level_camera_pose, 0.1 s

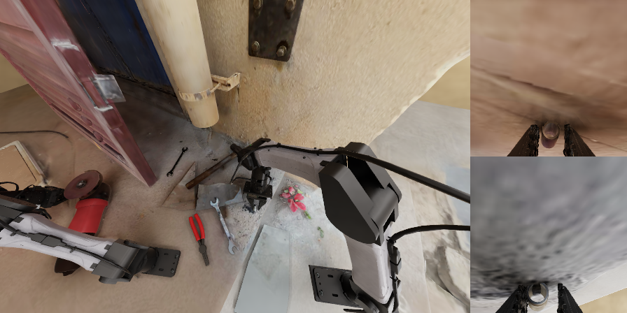R 53 538 143, -7 87 -49, 97 -4 -22, 22. L -760 538 208, 14 89 43, -97 3 26, 19. Camera 849, -4 81 58, 100 5 0
R513634286493587451597496478022 L310634302514589543403503526019

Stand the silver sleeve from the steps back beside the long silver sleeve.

R514636286494587450598495479022 L311639301516590540404506526019
